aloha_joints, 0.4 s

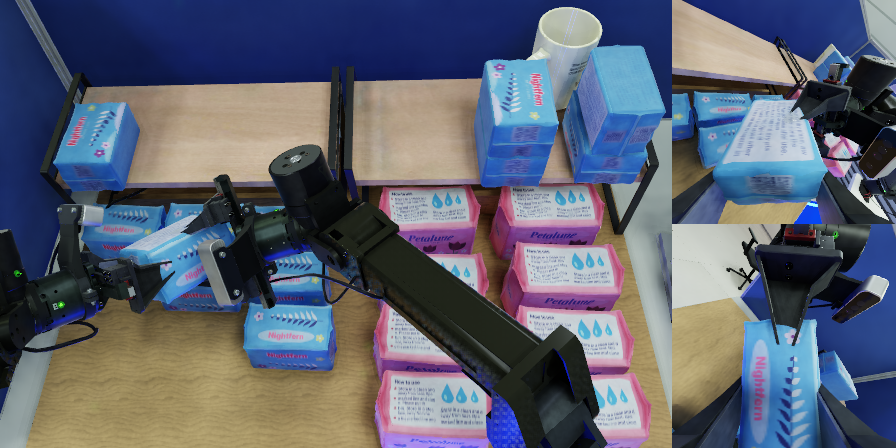R joints 43 143 133 -16 -51 -74, 383 232 200, -13 95 -28, 60 30 74, 58. L joints 18 78 55 -20 56 2, 370 270 205, 62 -67 -41, -40 -72 57, 72. Camera 5 -5 859, 54 8 -83, 5 -100 -6
[0.318, 1.356, 0.963, -0.351, 0.978, 0.029, 0.81, 0.751, 2.500, 2.323, -0.277, -0.887, -1.286, 0.65]

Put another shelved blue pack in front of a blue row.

[0.317, 1.356, 0.963, -0.352, 0.977, 0.030, 1.00, 0.753, 2.494, 2.319, -0.267, -0.870, -1.281, 0.19]
